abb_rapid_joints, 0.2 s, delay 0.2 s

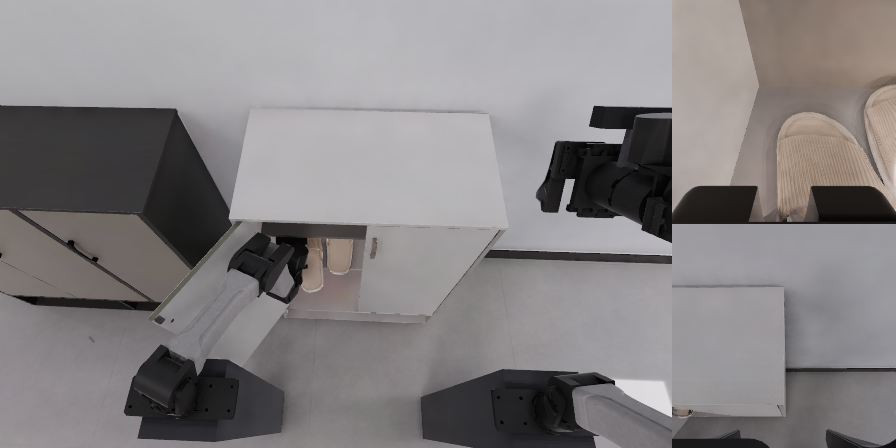R joints 8 67 73 -49 6 5, 298 -304 211, 74 0 -68, 0 -100 0, 73. L joints -23 201 107 59 -26 -13, 462 209 -441, 85 12 -52, 10 -99 -6, 5. Camera -33 37 736, 46 3 -89, 4 -100 -1
T_ROB_R: MoveAbsJ [7.8,66.5,72.8,-49.3,6.0,5.4], vmax, fine, tool0;
T_ROB_R: g_MoveTo 73.2;
T_ROB_L: MoveAbsJ [-22.6,201.4,107.2,59.2,-25.8,-12.7], vmax, fine, tool0;
T_ROB_L: g_MoveTo 5.5;

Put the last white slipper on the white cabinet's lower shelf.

T_ROB_R: g_MoveTo 74.0;
T_ROB_L: MoveAbsJ [-22.4,201.6,107.7,58.5,-25.4,-12.4], vmax, fine, tool0;
T_ROB_L: g_MoveTo 0.0;
